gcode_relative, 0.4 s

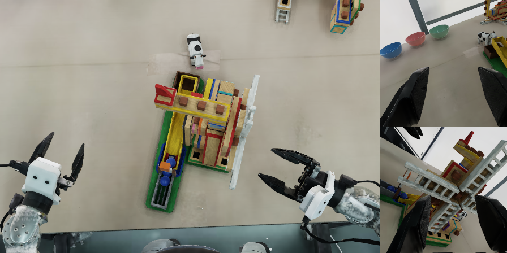R 238 -143 190, 44 90 4, 70 -37 62, 50. L 285 226 195, 94 -30 -17, -33 -92 -21, 54. Camera 78 5 928, 31 -1 -95, -2 -100 0

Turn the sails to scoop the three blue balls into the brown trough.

T1 G91 G1 X7.7 Y6.7 Z17.1 A1.2 B3.5 C-1.3 S51.1
T2 G91 G1 X-6.9 Y10.6 Z-11.4 A-4.6 B3.5 C2.3 S55.0
